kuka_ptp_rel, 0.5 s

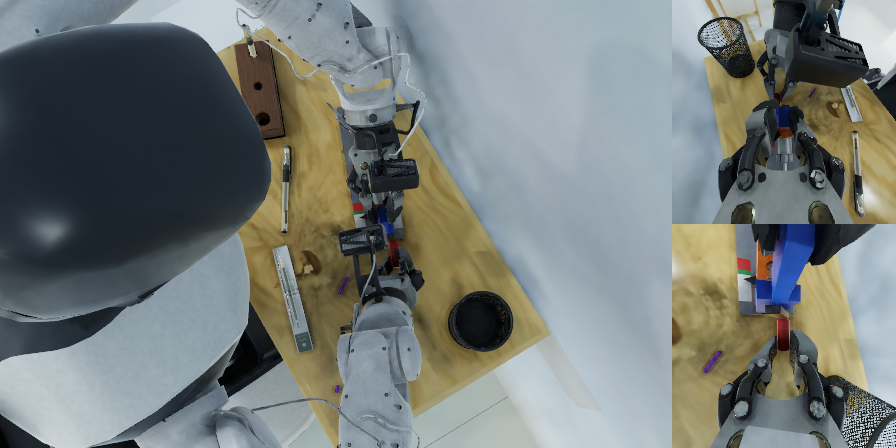R joints -73 -37 30 -109 -77 -5 30, 318 -113 28, 45 47 -76, 88 -35 31, 16. L joints 15 -72 26 -63 57 -40 32, 327 -46 101, -33 -81 -49, -93 38 0, 13. Camera 155 -197 1359, 8 14 -99, 86 -51 0

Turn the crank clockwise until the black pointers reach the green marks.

R: PTP_REL {A1 2.13, A2 1.03, A3 1.68, A4 -1.11, A5 2.94, A6 -2.47, A7 1.61}
R: GRIP(0.0)
L: PTP_REL {A1 -1.45, A2 -0.66, A3 2.89, A4 -0.08, A5 -1.85, A6 1.26, A7 1.03}
L: GRIP(0.0)
